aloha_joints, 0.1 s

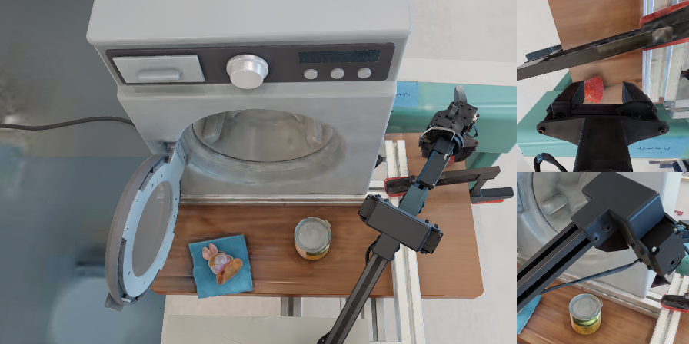R joints -30 63 -46 1 67 -24, 432 -250 67, 7 -6 -100, 13 99 -5, 48. Camera 0 -1 923, 41 10 -91, 5 -99 -9
[-0.519, 1.093, -0.799, 0.009, 1.171, -0.413, 0.99]

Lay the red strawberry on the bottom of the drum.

[-0.535, 1.066, -0.744, 0.030, 1.072, -0.305, 1.00]
